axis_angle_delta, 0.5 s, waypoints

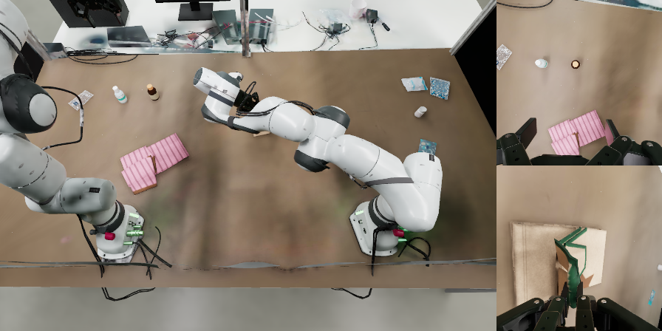R 490 -59 120, 13 -66 -74, 20 -71 67, 12. L 574 470 500, 6 -3 -100, 11 -99 4, 88. Camera -267 -25 1099, 43 1 -90, -1 -100 -2

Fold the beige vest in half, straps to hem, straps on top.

right position: 0.3 2.1 -3.1; rotation: 0.94 -0.35 0.00 3.8; gripper: 0.0
left position: 0.0 0.0 0.0
